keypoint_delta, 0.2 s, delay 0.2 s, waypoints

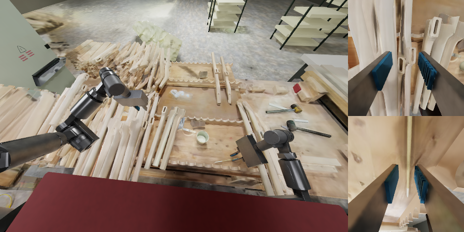R 366 705 188, -28 96 -3, 14 1 -99, 24. L -198 531 435, 16 96 25, 99 -13 -10, 40. Base. Head 6 54. Camera 736, 0 81 58, 100 0 0

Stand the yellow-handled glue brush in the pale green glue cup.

R501506500501501496500501505 L500500500500499501500499501 B500500501 E500499
